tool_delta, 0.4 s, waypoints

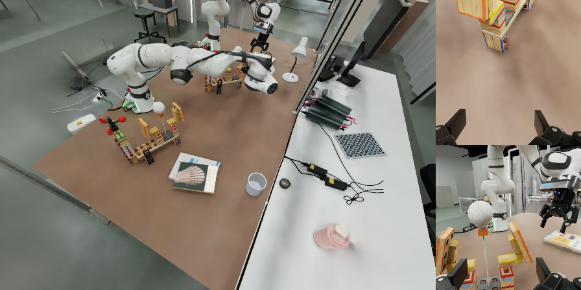R 252 605 1137, -21 14 97, 98 1 21, 89. L 353 688 1476, -35 83 -43, -74 4 68, 89. Camera 860, 5 80 60, 100 -6 0

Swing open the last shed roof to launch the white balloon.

R498499486500501500499 L500500500500500500500
